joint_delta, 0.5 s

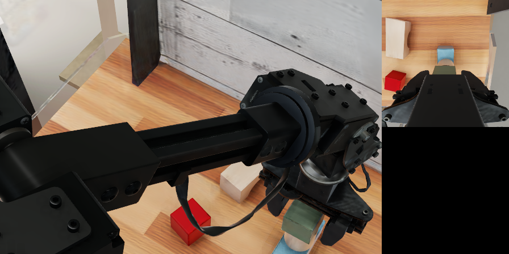R joints -21 13 21 1 58 -21, 288 -117 80, 1 0 -100, -4 -100 0, 46. Camera 16 -159 609, 47 28 -83, 52 -86 0

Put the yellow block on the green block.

R540442462497601489508
